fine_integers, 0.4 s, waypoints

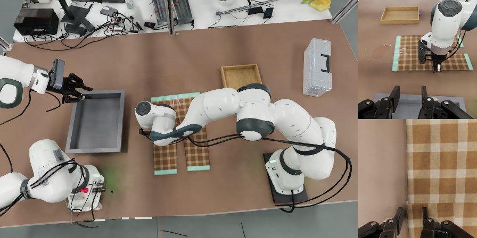R 222 159 16, -1 -1 -100, 1 -100 1, 34. L 328 405 354, 0 -71 -71, -100 0 0, 37. Camera -183 30 1201, 38 -2 -92, -8 -100 -1
22172,15918,1555,31307,147,-184,3386,32846,40477,35435,17587,-17595,7310,3686

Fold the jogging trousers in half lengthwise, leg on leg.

22350,15947,1309,31299,126,-88,0,32842,40495,35417,17583,-17591,7300,3590
